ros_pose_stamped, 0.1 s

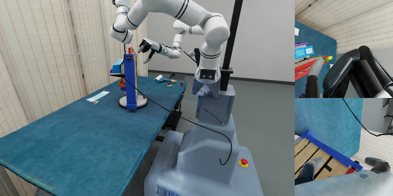R 372 63 349, 32 67 -67, 8 68 72, 86, tips -5 74 141, -13 147 153, -15 87 76, -34 79 72, -51 80 66. L 509 47 583, 55 -72 -41, -3 -51 86, 88, tips 6 71 142, 17 149 151, 21 87 84, 37 78 73, 54 80 67. Camera 1 906 486, 34 -85 -40, -93 -37 -1
right_pose: {position: {x: 0.3720, y: 0.0633, z: 0.3486}, orientation: {x: 0.102, y: 0.908, z: 0.384, w: 0.133}}
right_gripper: {position: 0.0856}
right_thumb: {thumb_x: -0.0050, thumb_y: 0.0741, thumb_z: 0.1414}
right_index: {index_x: -0.0125, index_y: 0.1472, index_z: 0.1525}
right_middle: {middle_x: -0.0154, middle_y: 0.0868, middle_z: 0.0764}
right_ring: {ring_x: -0.0342, ring_y: 0.0787, ring_z: 0.0725}
right_little: {little_x: -0.0514, little_y: 0.0802, little_z: 0.0662}
left_pose: {position: {x: 0.5088, y: 0.0465, z: 0.5827}, orientation: {x: 0.831, y: 0.130, z: 0.258, w: 0.476}}
left_gripper: {position: 0.0878}
left_thumb: {thumb_x: 0.0057, thumb_y: 0.0709, thumb_z: 0.1422}
left_index: {index_x: 0.0172, index_y: 0.1492, index_z: 0.1508}
left_middle: {middle_x: 0.0212, middle_y: 0.0867, middle_z: 0.0837}
left_ring: {ring_x: 0.0370, ring_y: 0.0776, ring_z: 0.0726}
left_little: {little_x: 0.0544, little_y: 0.0803, little_z: 0.0673}

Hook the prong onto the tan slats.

right_pose: {position: {x: 0.3698, y: 0.0297, z: 0.3385}, orientation: {x: 0.175, y: 0.912, z: 0.360, w: 0.089}}
right_gripper: {position: 0.0919}
right_thumb: {thumb_x: -0.0050, thumb_y: 0.0744, thumb_z: 0.1412}
right_index: {index_x: -0.0126, index_y: 0.1469, index_z: 0.1526}
left_pose: {position: {x: 0.5088, y: 0.0466, z: 0.5827}, orientation: {x: 0.831, y: 0.130, z: 0.258, w: 0.476}}
left_gripper: {position: 0.0886}
left_thumb: {thumb_x: 0.0056, thumb_y: 0.0718, thumb_z: 0.1418}
left_index: {index_x: 0.0174, index_y: 0.1486, index_z: 0.1508}
left_ring: {ring_x: 0.0370, ring_y: 0.0777, ring_z: 0.0725}
